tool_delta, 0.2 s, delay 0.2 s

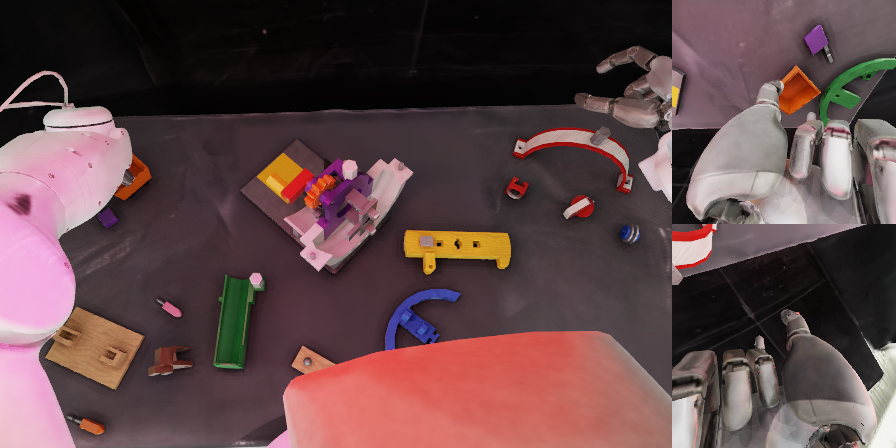R 390 589 454, -52 69 50, -63 9 -77, 52, tips -53 -64 201, -50 -126 201, -25 -78 96, -5 -81 91, 14 -87 81. L -392 729 388, -16 98 -15, -71 -1 70, 65, tips -54 59 199, -55 136 199, -26 76 99, -5 79 94, 13 84 84. Camera 803, 0 93 37, 100 0 0

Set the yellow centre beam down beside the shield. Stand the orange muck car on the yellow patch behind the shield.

R500497500500500500503t500500500i500500500 L497500509503499497499
